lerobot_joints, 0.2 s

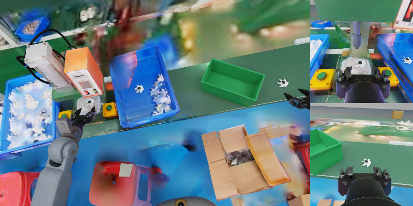R joints -79 10 24 76 75 -3 -17, 523 -616 60, 82 7 -56, 9 -100 2, 66. L joints 48 -41 -16 -101 -62 40 -18, 623 344 99, 82 -7 -57, -7 -100 1, 67. Camera 152 -35 972, 44 5 -90, -15 -98 -13
{"right_j1.pos": -79.2, "right_j2.pos": 10.1, "right_j3.pos": 23.6, "right_j4.pos": 76.0, "right_j5.pos": 74.7, "right_j6.pos": -3.3, "right_j7.pos": -16.7, "right_grip.pos": 64, "left_j1.pos": 48.2, "left_j2.pos": -40.6, "left_j3.pos": -16.1, "left_j4.pos": -101.3, "left_j5.pos": -62.1, "left_j6.pos": 40.2, "left_j7.pos": -18.4, "left_grip.pos": 65}

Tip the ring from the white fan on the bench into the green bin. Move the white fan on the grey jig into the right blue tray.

{"right_j1.pos": -65.2, "right_j2.pos": 17.0, "right_j3.pos": 17.8, "right_j4.pos": 70.2, "right_j5.pos": 68.3, "right_j6.pos": -7.7, "right_j7.pos": -18.5, "right_grip.pos": 64, "left_j1.pos": 46.4, "left_j2.pos": -38.4, "left_j3.pos": -13.4, "left_j4.pos": -100.5, "left_j5.pos": -64.3, "left_j6.pos": 38.5, "left_j7.pos": -19.5, "left_grip.pos": 64}
